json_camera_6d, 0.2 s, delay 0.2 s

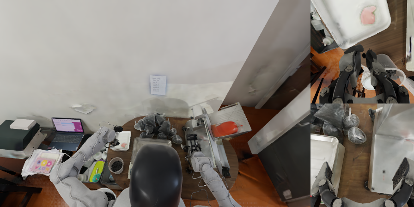R 258 308 1010, -5 -18 98, 100 -4 5, 120. L -328 344 1137, 6 55 83, 92 30 -26, 5. Camera 1214, 2 -69 -72
{"right": {"position": [0.258, 0.308, 1.010], "rotation": [-0.032, -0.983, -0.183, 0.998, -0.041, 0.047], "gripper": 0.120}, "left": {"position": [-0.328, 0.344, 1.137], "rotation": [0.394, -0.779, 0.488, 0.917, 0.302, -0.260], "gripper": 0.005}}

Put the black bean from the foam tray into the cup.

{"right": {"position": [0.258, 0.308, 1.010], "rotation": [-0.032, -0.983, -0.183, 0.998, -0.041, 0.047], "gripper": 0.120}, "left": {"position": [-0.320, 0.386, 1.100], "rotation": [0.455, -0.746, 0.486, 0.889, 0.346, -0.301], "gripper": 0.000}}
